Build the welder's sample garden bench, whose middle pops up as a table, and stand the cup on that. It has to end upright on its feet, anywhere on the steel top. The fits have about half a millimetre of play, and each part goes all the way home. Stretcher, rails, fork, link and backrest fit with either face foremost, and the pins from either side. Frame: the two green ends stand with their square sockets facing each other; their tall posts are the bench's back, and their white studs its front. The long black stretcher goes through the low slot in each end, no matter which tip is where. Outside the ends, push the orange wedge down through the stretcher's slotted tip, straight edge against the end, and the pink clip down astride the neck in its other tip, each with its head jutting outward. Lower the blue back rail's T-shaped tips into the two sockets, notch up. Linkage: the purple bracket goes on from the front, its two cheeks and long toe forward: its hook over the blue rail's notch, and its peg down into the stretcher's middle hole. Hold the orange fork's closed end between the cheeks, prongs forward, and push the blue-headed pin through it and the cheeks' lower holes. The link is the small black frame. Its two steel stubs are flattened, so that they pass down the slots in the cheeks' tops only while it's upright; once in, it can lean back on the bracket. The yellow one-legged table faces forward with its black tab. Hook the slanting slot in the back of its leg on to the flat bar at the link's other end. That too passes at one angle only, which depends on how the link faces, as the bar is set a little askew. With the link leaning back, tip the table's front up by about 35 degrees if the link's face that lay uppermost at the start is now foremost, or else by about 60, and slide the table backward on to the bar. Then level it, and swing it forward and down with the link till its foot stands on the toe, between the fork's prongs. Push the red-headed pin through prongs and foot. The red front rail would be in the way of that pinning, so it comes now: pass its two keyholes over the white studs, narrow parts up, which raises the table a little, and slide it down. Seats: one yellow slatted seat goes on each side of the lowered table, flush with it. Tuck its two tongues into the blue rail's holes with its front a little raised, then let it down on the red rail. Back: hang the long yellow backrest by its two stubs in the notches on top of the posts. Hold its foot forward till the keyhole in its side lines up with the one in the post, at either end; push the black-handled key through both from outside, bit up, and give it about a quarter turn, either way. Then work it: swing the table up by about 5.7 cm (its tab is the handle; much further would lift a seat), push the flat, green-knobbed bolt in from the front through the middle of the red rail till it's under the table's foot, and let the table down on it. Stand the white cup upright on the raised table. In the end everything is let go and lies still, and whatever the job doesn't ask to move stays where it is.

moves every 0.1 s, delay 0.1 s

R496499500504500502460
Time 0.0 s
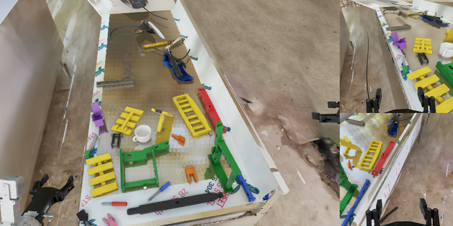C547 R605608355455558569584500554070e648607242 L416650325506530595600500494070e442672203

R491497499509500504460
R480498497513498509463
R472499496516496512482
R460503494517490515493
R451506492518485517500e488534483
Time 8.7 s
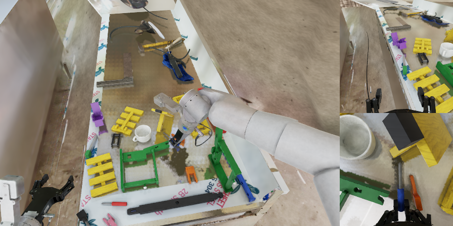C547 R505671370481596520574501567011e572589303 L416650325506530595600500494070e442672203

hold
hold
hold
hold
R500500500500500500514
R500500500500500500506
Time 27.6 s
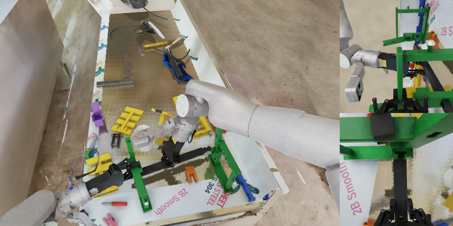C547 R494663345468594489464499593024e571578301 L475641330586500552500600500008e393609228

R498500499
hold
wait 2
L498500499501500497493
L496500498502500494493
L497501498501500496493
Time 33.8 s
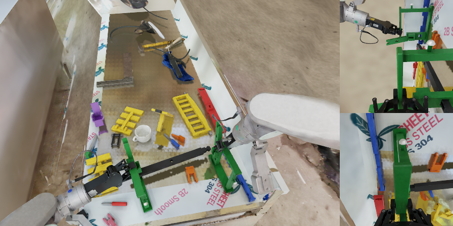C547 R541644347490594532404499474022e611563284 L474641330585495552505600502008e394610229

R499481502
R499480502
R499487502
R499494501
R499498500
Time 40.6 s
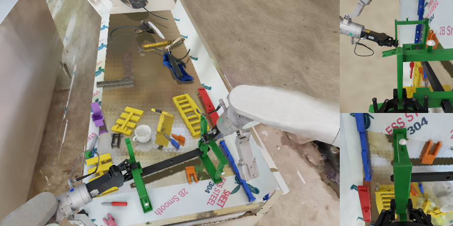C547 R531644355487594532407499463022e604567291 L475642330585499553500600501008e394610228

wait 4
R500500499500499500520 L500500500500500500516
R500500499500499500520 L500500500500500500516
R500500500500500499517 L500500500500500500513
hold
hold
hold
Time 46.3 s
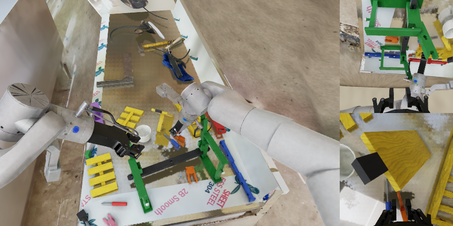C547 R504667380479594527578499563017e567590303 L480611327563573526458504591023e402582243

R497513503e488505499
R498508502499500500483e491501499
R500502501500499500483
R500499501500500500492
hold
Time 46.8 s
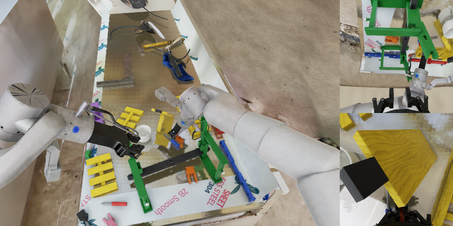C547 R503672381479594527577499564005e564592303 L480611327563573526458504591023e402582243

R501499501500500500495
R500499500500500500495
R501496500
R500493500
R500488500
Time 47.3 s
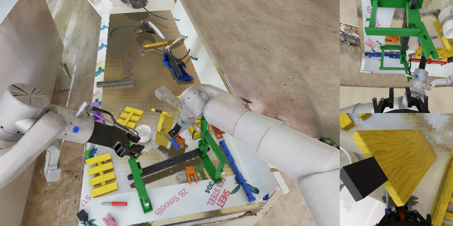C547 R504671381480594527577499564005e564592303 L480611327563573526458504591023e402582243

R500485501
R500482501
R499481501
R499487501
R499494501
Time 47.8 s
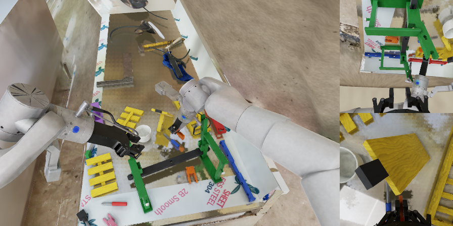C547 R504665381480594527577498564005e564588303 L480611327563573526458504591023e402582243

hold
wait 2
R500490500
R500482500
R497468503501502503495 L499501506505499502500
R495460505501504506495 L498501512509497503500
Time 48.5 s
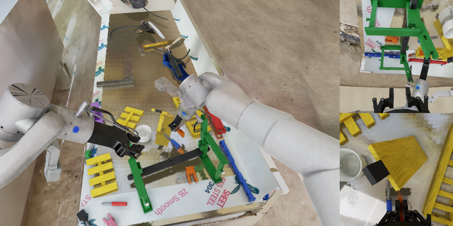C547 R504659381479594526578499563005e565586302 L480611328563573528458502591023e402582243

R492455507501508511495 L497501518514496505500
R489454508501511515495 L496502522518495507500
R485452508501514519495 L496503528523494509500
R482450508501517522495 L495502532527493510500
R482451509501519525495e533526507 L495503535529493510500
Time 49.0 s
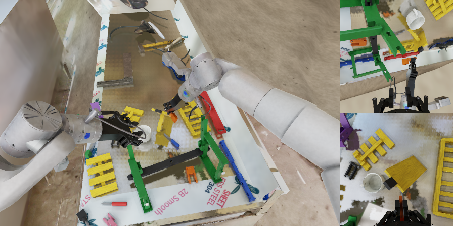C547 R497637384462586533586520547005e572581302 L478610341549565558451466580023e400585242

R480454508499520529495 L495503538531492511500
R480462508498521531495 L496505536530492511500
R480467508498522531495 L497507533528493511500
R480476507499520529495 L498508530524494509500
R481484506499519527495 L499509527521495508500
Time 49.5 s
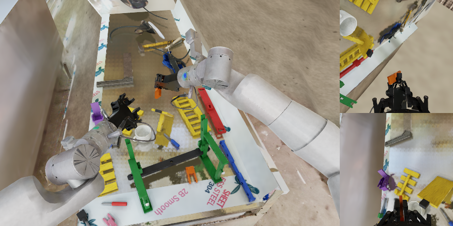C547 R488615390442562552579559517006e583594304 L474608360528531591453422542023e400591244

R482492505499517524495e493544499 L500507522517495507500
R484496505500515521495e485547498 L499508519514496506500
R483505501498512519495 L500505514512497505500e510495514
R485507500498510515495 L498507512508497503500e510490512
R490505500499507511495 L499502506504499503500
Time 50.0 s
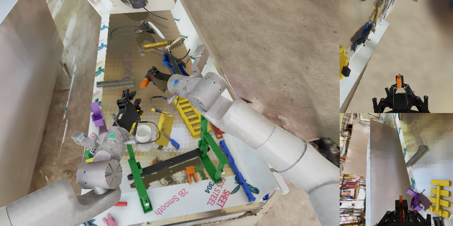C547 R480608394441535572547588495006e580612303 L474610371518502598461408509023e404595253

R492506500500505509495e484528494 L499500503
R496505500500503505495e487522495
R495508497498500502495 Le502493501
R498502499 Le502493501
hold
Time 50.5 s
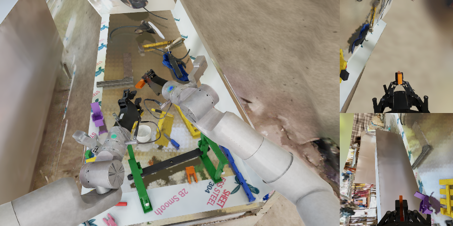C547 R477610395442529576537592492006e576620301 L474610372518500598462408507023e406592255

hold
hold
hold
hold
hold
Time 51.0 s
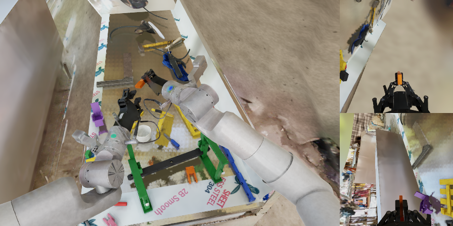C547 R477610395442529576537593493006e576620301 L473610372518500598463408507023e406591255

hold
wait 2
L500500506
L501499512
L502499514
L502500514499500501500e511484509
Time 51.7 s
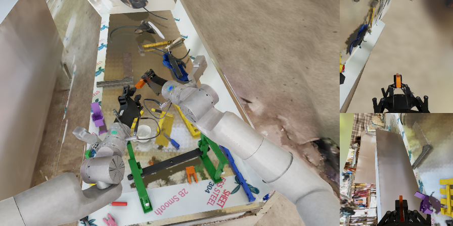C547 R477610395442529576537593493006e576620301 L473609375518499598463407506023e407591256

L502501508e510482506
L501497507
L502499508
L501501509
L501502505e506490503
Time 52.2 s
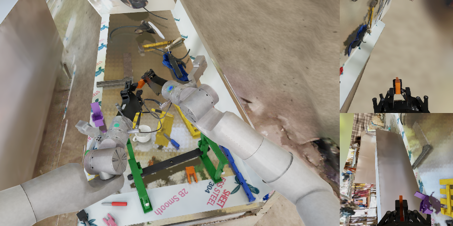C547 R477610395442529576537593493006e576620301 L474609380518500598463407506023e411586260

L501501504e507489503
L502498506
L501499507
L501501506
L501503503499500500477
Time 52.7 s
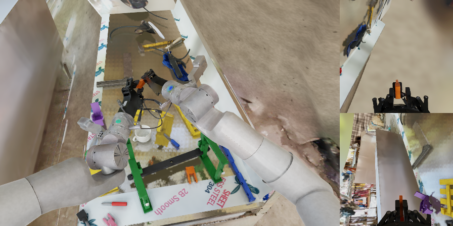C547 R477610395442529576537593493006e576620301 L475608383518500598463407506023e414583261

L501502501499500500477e503495501
L500501500500500500488e502495500
L500500500500500500491
L500500500500500500491
L500500500500500500491
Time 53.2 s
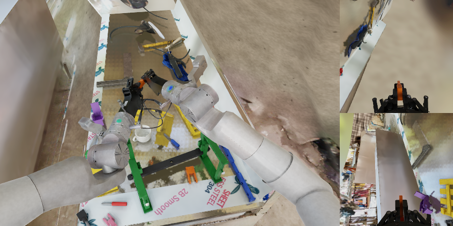C547 R477610395442530576537592492005e575620301 L475609384518501598463407507009e415582262

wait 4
R500500500500500500520
R500500500500500500520
R500500500500500500516
hold
hold
hold
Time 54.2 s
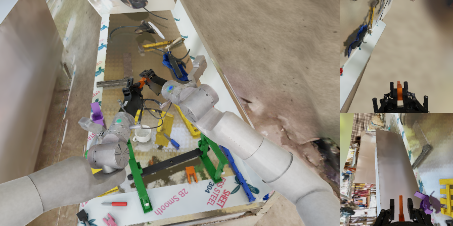C547 R477610395442530576537592492024e576620301 L475609384518501598463407507010e414582261

hold
R502499497 L498500491
R504498495 L497500482
R506498494 L495500474
R507498493 L494499469
R507498492e503511496 L489498464498499496491
R507498491e502512496 L485498460497498492491
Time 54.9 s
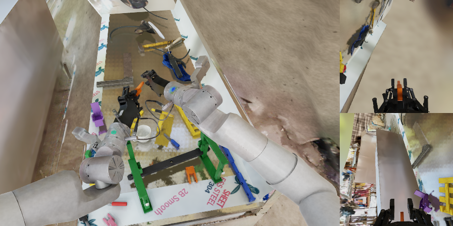C547 R479608392442529576538592493024e578621301 L473609373517501599462408508010e409582255

R509497486 L478496466494495482491
R512495483 L473496473490492474491e480510469
R517485481502499502500 L474495479490489469491
R518478477504498503500 L477496482491488468491
R513461484511495506500e514512494 L481500484492488468491
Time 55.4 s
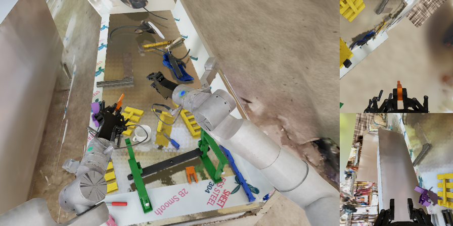C547 R485604384441527576536593495024e583625299 L460609358505512599427433512010e399586241

R505448492517492509500e507511495 L482502484492486468491
R500442491520489512500 L486504485492484468491
R498439487522487513500 L488505486493484469491
R502442478523484515500 L490507486493483470491
R505447471524482516500 L490508486493481470491
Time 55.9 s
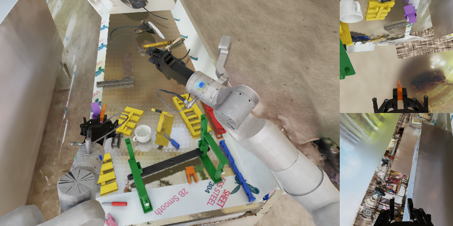C547 R485574375425487564513593534024e589629297 L451612351488529595401488492010e398590238

R513466462523481516500 L494508487493481471491
R518481455522480516500e509522486 L495510488492481472491
R525509455519482513500e514529479 L497511489491480472491
R530528456517483511500 L499511489491480472491
R529547462515488505500 L501512489490479473491
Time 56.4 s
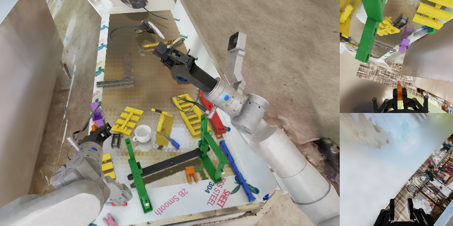C547 R492559354419447524473570566024e594636292 L447618344478551583415531458009e399589242

R528555469514494500500 L500513490489478474491
R524559469516497495500 L500511491489478475491
R522559469519500492500 L501512491489478475491
R522556470524502489500e529502478 L504514491487478475491
R522556469528503487500e529498479 L506516491486479474491
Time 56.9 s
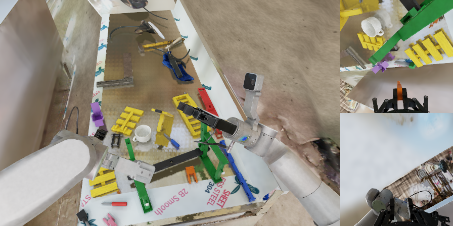C547 R506586332416447491465542584024e610643279 L449627337483580557467550420009e403583246

R524548475530504486500 L507517492485480475491
R523543479531505485500 L510520491483480474491e502504506
R523535486532505486500 L512520493483482476491
R523531489532503486500 L511520494484484477491
R525526496533503486500 L515521495485486479491
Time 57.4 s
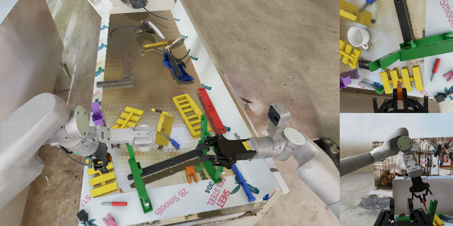C547 R517610320405480475476495597024e623637272 L455637331510595529518527405010e404584249

R526521500534503487500 L516521497486488481491e502509507
R529516506534503487500 L518520500489492486491e504504508
R530514508533503486500 L516520503493494492491
R532509513533503486500e520469492 L517517503496497496491
R534506515533502486500e520467491 L515514504
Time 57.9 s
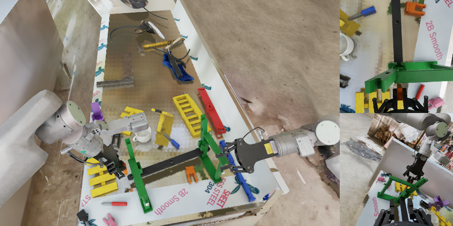C547 R531621322404519480472445579024e632627268 L464646331531594514537501407010e405589253

R536501518532502486500 L509506503e506491505
R535497518530501486500 L503502501e503487500
R533494518526501488500 L497499501
R530492517523501489500e511477489
R527492514519501490500e510477489
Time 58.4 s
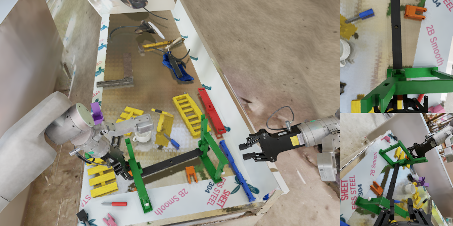C547 R547622330411546498458421545024e639616265 L467649332532594513538500407010e407587255

R525490512516502491500 Le502490499
R519492509512501494500 Le502488498
R514493506509500495500 L498500501
R507496504505500497500
R503497502e502494497
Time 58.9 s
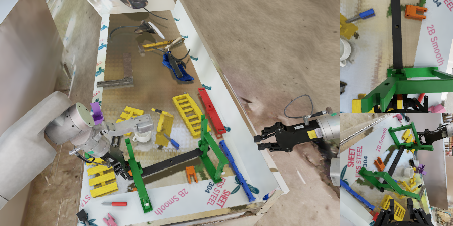C547 R558619335419557512447419524024e642609261 L467649332532594513538501407010e408585255

Re502494497
R501498501
R500498500
hold
hold
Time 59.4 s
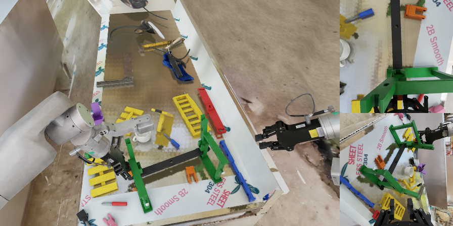C547 R558619336419558513446419523024e643608260 L467649331532594513538500407010e408584255

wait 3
L500499500
hold
L500501500
L500504500
L500506500
L500506500e501495499
L501506499e501494499
L499505500
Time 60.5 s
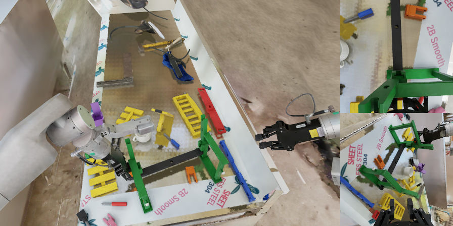C547 R558619336419557513446419523024e643607260 L467651332532594513538500407010e408584255

L500506500
L501507500
L501508499
L501508499
L501508499
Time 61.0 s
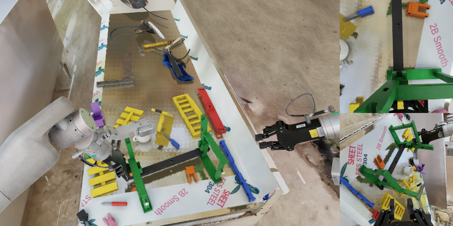C547 R558619336419557513446419523024e643607260 L467653332532594514538501407010e408584255

L501508499
L501508499
L501508499
L501506498
L500504498
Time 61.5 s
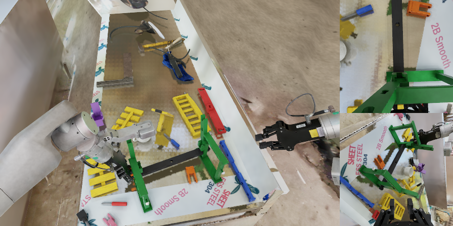C547 R558619336419557513446419523024e643607260 L468656333532594514538501407010e408585256

L500503498
L500503498
L500503498
L500503498
L500503498
L500503498
L500503498
L500503498
L500503498
L500503498
L500503498
L500502499
L500501500
L500501500500500500514
L500501499500500500508
L500501499500500500506
hold
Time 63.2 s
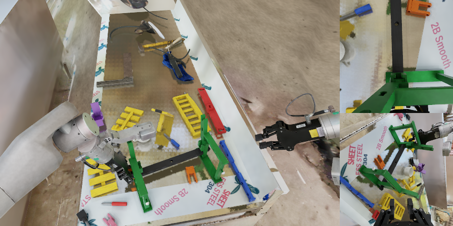C547 R558619336419557513446419523024e643607260 L468657332532594513537501407018e408586256

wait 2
R507495499 L497493500
R515489498 L495486499
R526483498 L493480499
R532477497 L492477498
R526479500e504487493 L487471498501500499500
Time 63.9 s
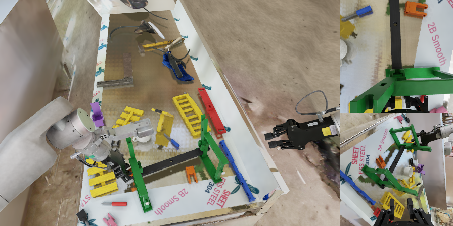C547 R565614334419557511446419523024e643605259 L466651331532594513537500407018e407584253

R516482501500500501500e502488497 L482465497501500498500
R491475504498498506500 L468465496503504492500
R471465510497497511500 L457468494505508487500
R451463508494494514500 L449478491508510482500
R442463507493493514500 L451483489511513478500e486498466
